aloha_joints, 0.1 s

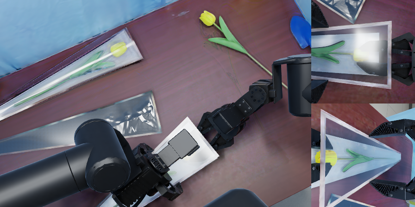R joints -41 -66 88 -101 -23 -11 40, 255 -111 24, -17 75 -64, 98 22 0, 27. L joints -69 26 -96 -119 101 65 42, 239 -30 62, 6 -28 -96, -97 -23 1, 96. Camera 162 28 1090, 22 -10 -97, -43 -90 0
[-1.204, 0.460, -1.678, -2.069, 1.771, 1.135, 0.726, 0.89, -0.722, -1.149, 1.533, -1.770, -0.394, -0.197, 0.690, 0.25]

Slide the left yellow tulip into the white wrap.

[-1.204, 0.460, -1.678, -2.069, 1.771, 1.135, 0.726, 0.78, -0.672, -1.134, 1.478, -1.782, -0.376, -0.173, 0.698, 0.21]
